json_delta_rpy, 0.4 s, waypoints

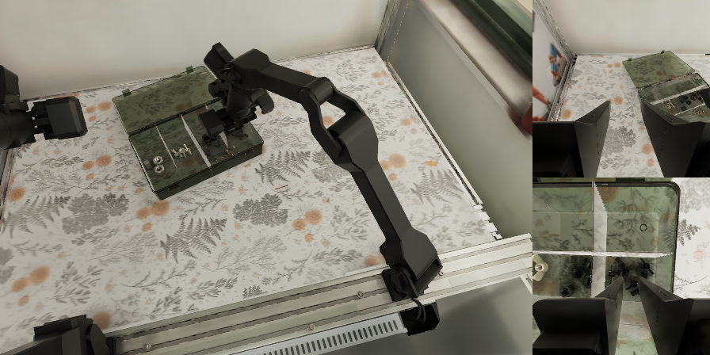R 476 -42 42, 27 15 -95, 33 -94 -6, 17. L 352 300 282, 74 -1 -67, -2 -100 -1, 35. Camera -119 7 716, 52 -12 -84, -23 -97 0

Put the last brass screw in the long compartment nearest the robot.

{"right": {"position": {"x": -13.5, "y": -6.7, "z": 47.6}, "rotation": {"roll": -0.7, "pitch": 0.0, "yaw": 2.5}}, "left": {"position": {"x": 0.0, "y": 0.0, "z": -0.1}, "rotation": {"roll": 0.1, "pitch": 0.1, "yaw": 0.0}}}
